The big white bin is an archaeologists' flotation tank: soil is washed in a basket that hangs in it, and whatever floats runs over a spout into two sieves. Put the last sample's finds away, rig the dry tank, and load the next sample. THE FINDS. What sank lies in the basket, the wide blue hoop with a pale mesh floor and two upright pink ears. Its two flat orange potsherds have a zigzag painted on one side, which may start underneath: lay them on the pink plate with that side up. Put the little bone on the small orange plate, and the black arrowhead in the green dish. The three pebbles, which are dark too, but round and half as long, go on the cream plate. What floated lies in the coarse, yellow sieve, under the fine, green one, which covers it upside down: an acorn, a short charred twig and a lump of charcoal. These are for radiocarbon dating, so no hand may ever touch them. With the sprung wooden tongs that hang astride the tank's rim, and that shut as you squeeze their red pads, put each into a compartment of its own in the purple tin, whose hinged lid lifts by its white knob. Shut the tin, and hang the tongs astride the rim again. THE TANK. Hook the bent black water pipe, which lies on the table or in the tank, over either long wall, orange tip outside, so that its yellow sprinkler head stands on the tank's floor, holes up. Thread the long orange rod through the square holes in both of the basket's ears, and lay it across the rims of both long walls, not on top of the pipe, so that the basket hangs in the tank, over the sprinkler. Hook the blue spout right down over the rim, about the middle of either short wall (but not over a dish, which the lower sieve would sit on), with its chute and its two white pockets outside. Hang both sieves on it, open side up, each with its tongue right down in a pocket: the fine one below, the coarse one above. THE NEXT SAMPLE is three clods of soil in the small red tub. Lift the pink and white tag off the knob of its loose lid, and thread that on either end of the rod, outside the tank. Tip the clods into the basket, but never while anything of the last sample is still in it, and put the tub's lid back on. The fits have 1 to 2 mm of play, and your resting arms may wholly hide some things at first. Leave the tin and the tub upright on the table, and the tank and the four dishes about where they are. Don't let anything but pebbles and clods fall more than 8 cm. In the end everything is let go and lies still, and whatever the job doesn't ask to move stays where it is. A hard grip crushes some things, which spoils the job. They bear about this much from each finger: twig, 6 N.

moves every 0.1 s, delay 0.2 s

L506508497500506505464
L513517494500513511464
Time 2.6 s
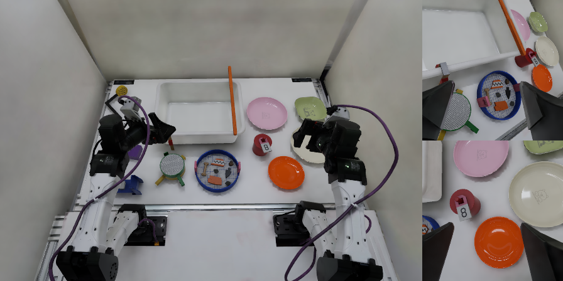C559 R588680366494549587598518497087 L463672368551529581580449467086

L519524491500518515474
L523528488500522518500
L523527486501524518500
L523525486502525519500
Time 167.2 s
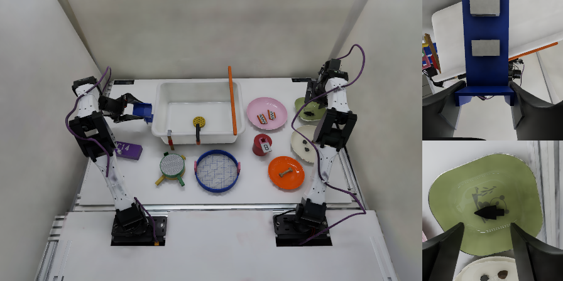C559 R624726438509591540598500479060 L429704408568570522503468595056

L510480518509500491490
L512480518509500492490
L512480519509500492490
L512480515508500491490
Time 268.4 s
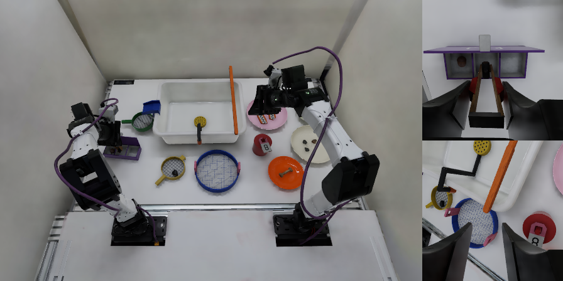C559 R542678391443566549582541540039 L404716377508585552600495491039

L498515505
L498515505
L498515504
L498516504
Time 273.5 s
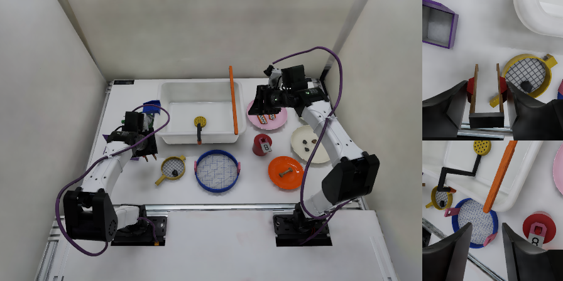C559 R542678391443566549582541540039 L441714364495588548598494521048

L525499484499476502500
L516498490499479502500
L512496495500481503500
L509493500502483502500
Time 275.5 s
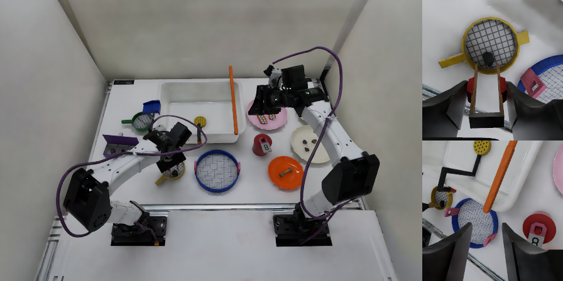C559 R542678391443566549582541540039 L463716353479590538583496556048

hold
hold
hold
hold
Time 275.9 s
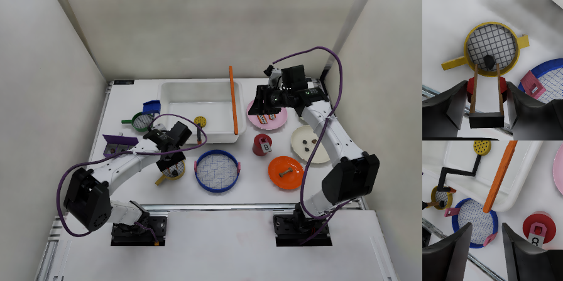C559 R542678391443566549582541540039 L462715354477589539583497556048

L500502500500494499500
L500504500500489499500
L500508500500482498500
L500511500500478498500
L500513500500482498500
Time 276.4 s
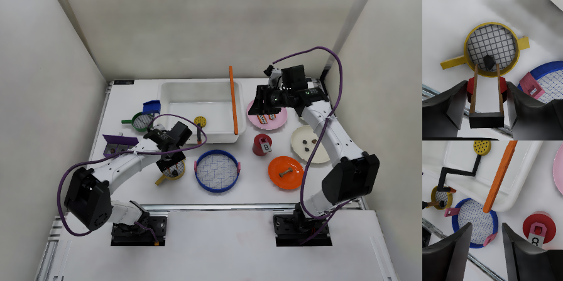C559 R542678391443566549582541540039 L462716354475589538579497561048

L500513499501488499500
L501512499501494499500
L500513499501497500500
L499514498
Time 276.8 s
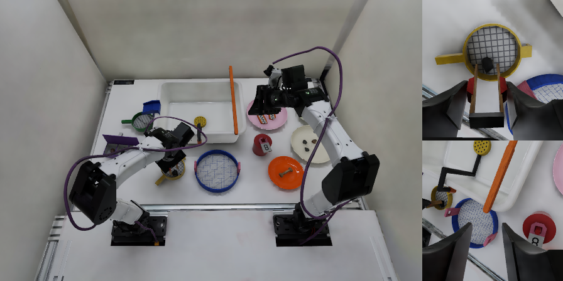C559 R542678391443566549582541540039 L462718354471590533569496572048

L498517496
L498518496
L499518496
L499516496
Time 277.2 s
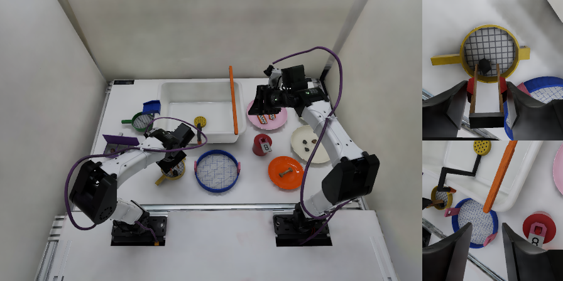C559 R542678391443566549582541540039 L463720355471589534567494574048

L499512497
L498510496
L498510496
L497510495
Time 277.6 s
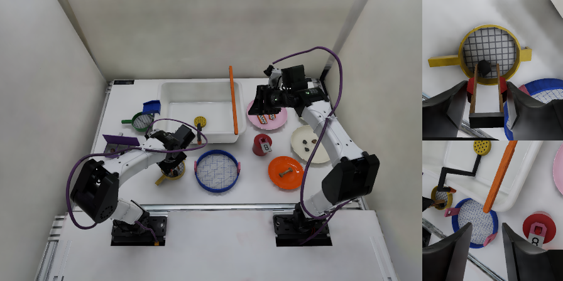C559 R542678391443566549582541540039 L463722355471589534567494574048

L497510495
L498508495
L499504498
hold
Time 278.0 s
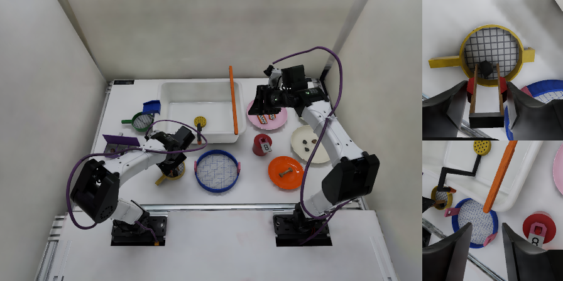C559 R542678391443566549582541540039 L462723354470589533567495574048

hold
hold
hold
L500500500499499500494
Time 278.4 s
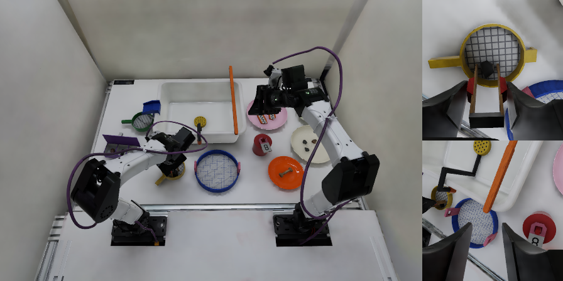C559 R542678391443566549582541540039 L462724354470589533567495574048

L500500500499499500494
L500500500499499500494
L500499500500500500489
L500499500500500500494
L500499500500500499491
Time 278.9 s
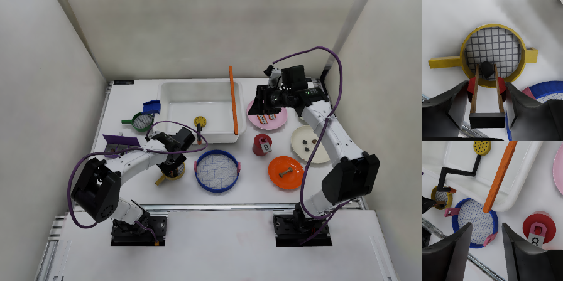C559 R542678391443566549582541540039 L462724354470589533567496574044

L500499500500500499494
L500499500500500499494
L500490500500500500504
L500481499
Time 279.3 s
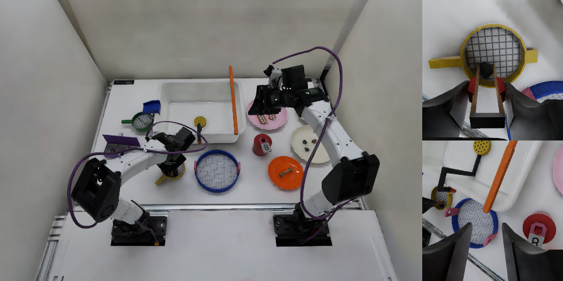C559 R542678391443566549582541540039 L462724354469589533567496574043

L500474499
L501469501
L498471502501501499500
L494475502500502499500
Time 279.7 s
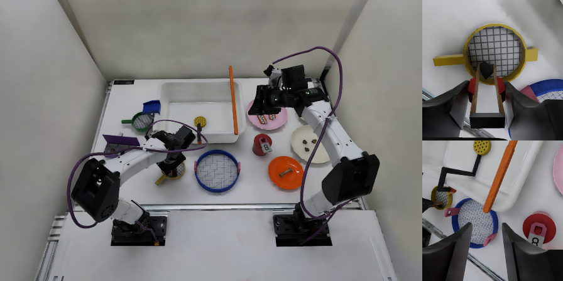C559 R542678391443566549582541540039 L462721354469589532567497574043

L482476507498509497500
L471476513497516496500
L475478512497517495500
L478478515498522494500
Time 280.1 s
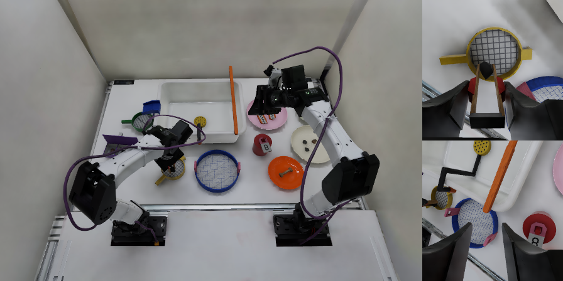C559 R542678391443566549582541540039 L459716355470590531568497573043

L481478519498527493500
L486481518499524493500
L481480522501526493500
L480481523502529494500
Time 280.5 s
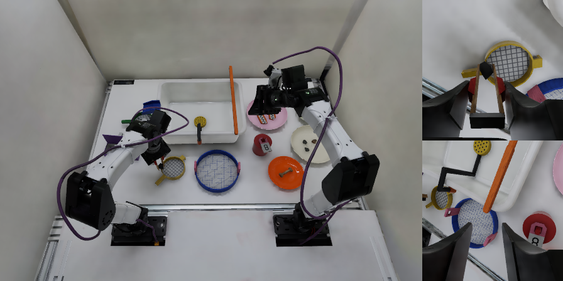C559 R542678391443566549582541540039 L448712358476593529576499565043

L485483521503526494500
L481487525506526496500
L481493526507529497500
L475498529510531498500
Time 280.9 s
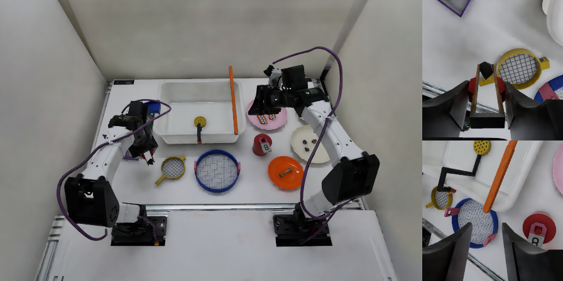C559 R542678391443566549582541540039 L438709361485594529585497552043

L469500533514532500500
L472502533516532501500
L477505530516531501500
L482507526514528501500
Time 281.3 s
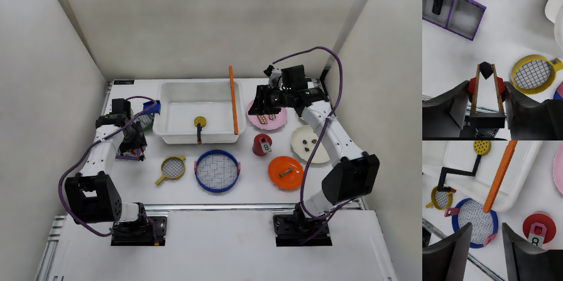C559 R542678391443566549582541540039 L428709366492593536594495533043

L491504522512522500500
L494502521511519500500
L495501520510517500500
L494502519510515500500
